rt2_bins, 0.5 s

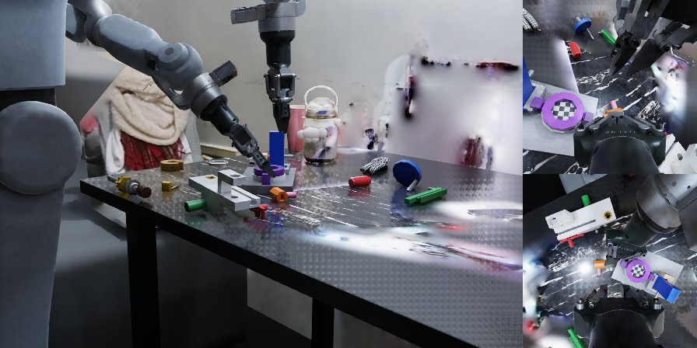R 483 -133 143, 4 -3 -100, 38 93 -2, 25. L 451 -142 53, 35 -62 -70, -58 -73 36, 0. Camera -278 -1018 304, 61 76 -22, 78 -62 0

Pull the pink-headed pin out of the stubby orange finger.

0 123 107 97 132 134 139 192 128 126 128 129 128 128 255
